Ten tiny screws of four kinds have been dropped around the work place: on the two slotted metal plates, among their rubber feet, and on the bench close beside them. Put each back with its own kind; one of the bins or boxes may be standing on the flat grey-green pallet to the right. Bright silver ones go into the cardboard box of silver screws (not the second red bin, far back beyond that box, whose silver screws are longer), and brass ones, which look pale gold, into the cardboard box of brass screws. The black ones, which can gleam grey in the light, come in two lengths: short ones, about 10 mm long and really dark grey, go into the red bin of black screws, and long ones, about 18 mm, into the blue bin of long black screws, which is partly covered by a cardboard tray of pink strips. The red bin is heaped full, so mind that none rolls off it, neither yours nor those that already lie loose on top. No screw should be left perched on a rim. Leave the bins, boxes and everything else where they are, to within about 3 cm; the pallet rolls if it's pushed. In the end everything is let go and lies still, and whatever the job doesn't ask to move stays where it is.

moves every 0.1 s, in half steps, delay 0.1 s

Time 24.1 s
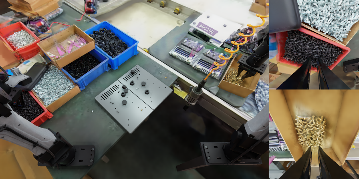C558 R627643357495600495574500432023 L386636316500600499595500468023

R434410510505514498500 L591490497496546499500
R431414505505516498500 L593500494495548496500
R430420502503516499500 L593502494495550496500
R430424498503518499500 L589502492496550499500
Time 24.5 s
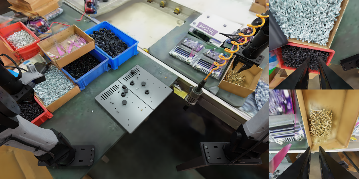C558 R616632359496600496571500430024 L399635318499600500585501447023

R429424500503518499500 L589502492496550499500
R427428499504520500500 L587502492496550499500
R423430498504520500500 L585504491494548498500
R419446498504520500500 L586504489494548498500
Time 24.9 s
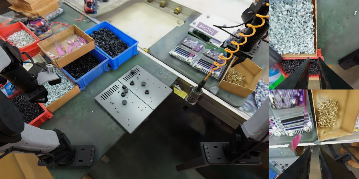C558 R604624360496600496567499426024 L412634320499600501569501428023

R415460498504520500500 L584506488494548498500
R412474500504520500500 L582506487496548499500
R413480502504520500500 L582508487496546500500
R416490505507520498500 L581510487496546500500
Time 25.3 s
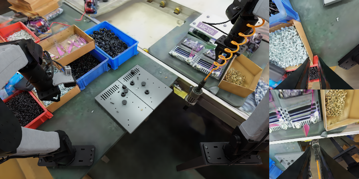C558 R590622360497600495564498423024 L425635322499600501549501413023

R417500508507520498500 L581510487496546500500
R418510511506520500500 L576510487496544500500
R419520513504522500500 L575510491496544500500
R419528515503522499500 L572510492497544501500
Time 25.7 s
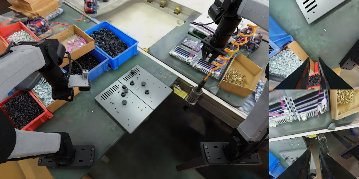C558 R577621360497600497559500419024 L438635323499600500526500403023

R416536516501520498500 L571512494497544501500
R415536518503520499500 L572514496497544501500
R414530522504520500500 L573514501497546501500
R418530523506520500500 L574510503499546502500
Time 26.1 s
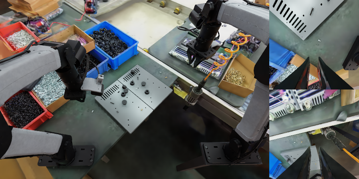C558 R564628360498600495554497416024 L451637322499600498503499400023

R418534523506520500500 L574504510502546501500
R424548519504520500500 L573502512503546499500
R432552520504518500500 L567502509503544499500
R450540519504516500500 L549502507502534501500
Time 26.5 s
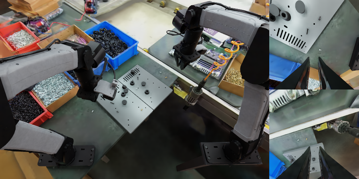C558 R552634361498600495549497413024 L463638324498600499480499402023

R458534518506514502500 L542502504502528501500
R463528518506512502500 L535502503502524501500
R464528516506510502500 L533502502502524501500
R465530512504506500500 L530502501500522500500
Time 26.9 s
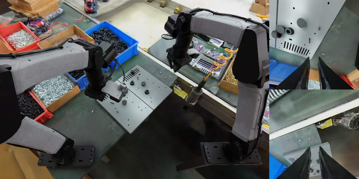C558 R547639363498600497545498411024 L469638325498600499469499405023

R470526512504506500500 L523502501500518500500
R477518510 L522500500500514500500
R484514509 L522500500500512500500
R486512507 L522500498500510500500
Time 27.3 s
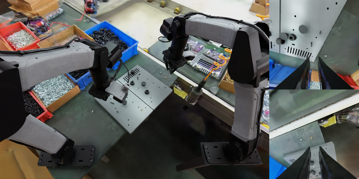C558 R544641363497600498543499410024 L472639325498600500464499407023

R487512506 L522502498500508500500
R487514506 L519502497
R490512504 L514502497
R491510505 L508500497
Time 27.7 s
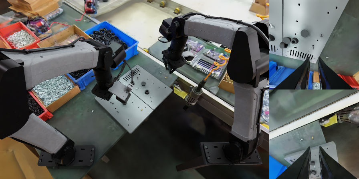C558 R544642363497600498543499410024 L475639326498600500461499408023

R491508505 L506500496
R491508505 L506500496
R491506505 L506500496
R496502505 L503500497
